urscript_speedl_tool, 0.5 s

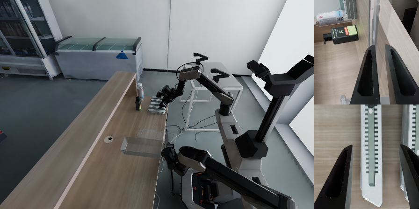R 22 786 954, -64 76 9, 15 1 99, 37. L 82 836 603, -4 22 97, -3 98 -22, 7. Camera 864, 0 62 78, 100 0 0

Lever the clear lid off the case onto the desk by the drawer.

speedl(in_tool([0.000, 0.000, 0.000, 0.00, 0.00, 0.00]), a=5) # right
rq_move(168) # right
speedl(in_tool([0.000, 0.012, 0.004, -0.03, 0.00, -0.01]), a=5) # left
rq_move(206) # left
